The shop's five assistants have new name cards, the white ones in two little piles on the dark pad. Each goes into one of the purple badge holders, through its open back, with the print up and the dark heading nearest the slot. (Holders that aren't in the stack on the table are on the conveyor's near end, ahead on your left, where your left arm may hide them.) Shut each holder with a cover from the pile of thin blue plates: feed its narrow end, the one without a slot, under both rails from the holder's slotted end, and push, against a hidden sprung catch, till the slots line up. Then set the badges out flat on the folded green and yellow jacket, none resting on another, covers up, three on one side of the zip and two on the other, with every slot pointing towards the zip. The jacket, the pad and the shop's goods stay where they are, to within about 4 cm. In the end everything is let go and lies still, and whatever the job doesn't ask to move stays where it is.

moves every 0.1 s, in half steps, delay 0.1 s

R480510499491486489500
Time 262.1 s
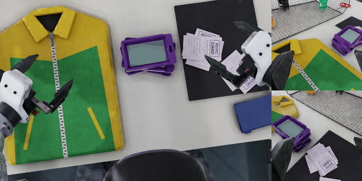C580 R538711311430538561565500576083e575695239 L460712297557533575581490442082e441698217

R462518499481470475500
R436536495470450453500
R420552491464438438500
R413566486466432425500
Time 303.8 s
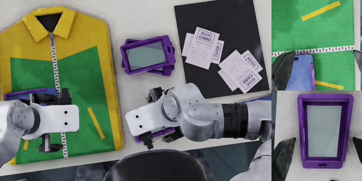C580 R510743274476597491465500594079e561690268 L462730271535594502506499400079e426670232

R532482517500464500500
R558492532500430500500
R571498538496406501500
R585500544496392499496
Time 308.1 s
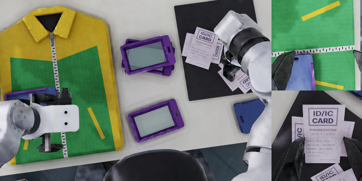C580 R557744302518596481425501434053e552670282 L462730271535594502506499400079e426670232

R501508494
R503508494
R501508494
R501506496
R501494496
R501482494
R488476488498490500490
R474472480498484502490
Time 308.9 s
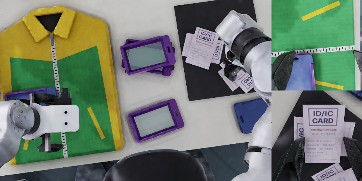C580 R557743302519596482426502433053e553669282 L462730271535594502506499400079e426670232

R427482456498452502490
R388492434498426502490e477478509
R358496416495408503490e445490515
R361498410494404501490
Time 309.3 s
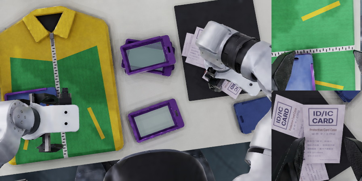C580 R544740296524597490451504413053e551665283 L462730271535594502506499400079e426670232

R370500407494406499490
R369496413496406499490
R384496423498416502490
R398498433498426500490
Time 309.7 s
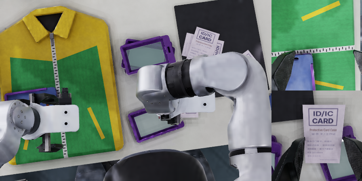C580 R519741281526597505510502401053e534667284 L462730271535594502506499400079e426670232

R443504462498458500490e430494478
R476510485498482500490e465492487
R500510498
R501506490
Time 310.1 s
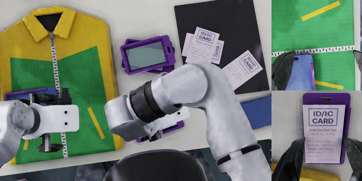C580 R509741275524597511535502406053e522667281 L462730271535594502506499400079e426670232

R501502492
R501500492
R501500492
R499500492
R499500492
R499500494
R499500496
hold
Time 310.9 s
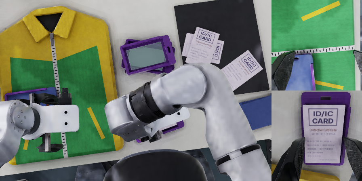C580 R509742275524597511535502406053e522667280 L462730271535594502506499400079e426670232

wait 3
R502500498500502498490
R504500499
R504500501
hold
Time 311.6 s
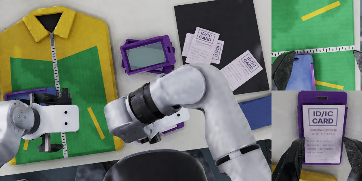C580 R509742274524597510535501406053e521667280 L462730271535594502506499400079e426670232

hold
R501500504
R501500504
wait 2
R502500502500502500516
R502500500498502500516
R500500500498500500511
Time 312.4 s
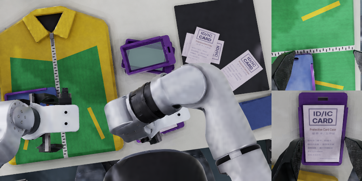C580 R509742274524596510534501406061e522667280 L462730271535594502506499400079e426670232

hold
hold
hold
hold
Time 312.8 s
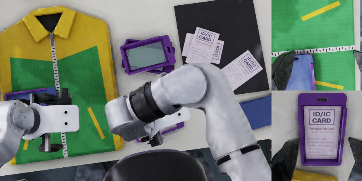C580 R509742274525597509534500406067e522667280 L462730271535594502506499400079e426670232

hold
hold
R500492500
R500482500
R526484502500500498500
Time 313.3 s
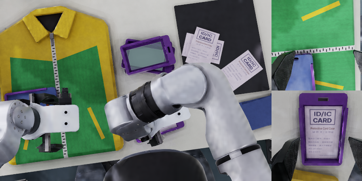C580 R509741274524597509534500406067e522667281 L462730271535594502506499400079e426670232

R555490500501502494500
R593494501501502490500 L528502502500496500500
R621496499502502486500e570486518 L554504504500490500500
R633496500502500484500e579484515 L594510503500482502500
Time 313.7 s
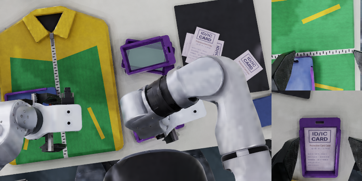C580 R520739276528595511532502405067e529665283 L465731271536593502508499400079e427673234

R633496498502498484500 L613514502499474504500
R635496503502498484500 L623518499499472506500
R635498501502498486500 L613520498497468510500
R627498500502498486500 L595522499496470512500
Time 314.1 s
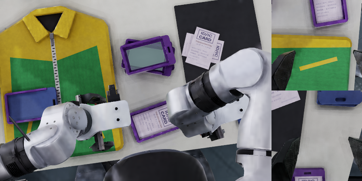C580 R544738278537592514530502405067e545662284 L489732273539592508521500402079e437687246

R619498499500496486500 L579526495494474511500
R595500499500496488500 L549526481489486507500
R573500498499496492500 L531524478490496501500
R541500498 L501518494e493486509
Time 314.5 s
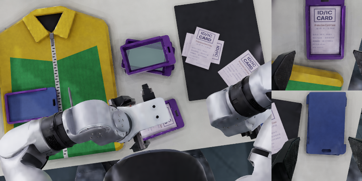C580 R563738279543589516530502405067e557659282 L502736273533594512534500406079e451693257

R521500495 L503506496e493486509
R509500491 L505502497
R507500491 L505500495
R507498491 L504500499
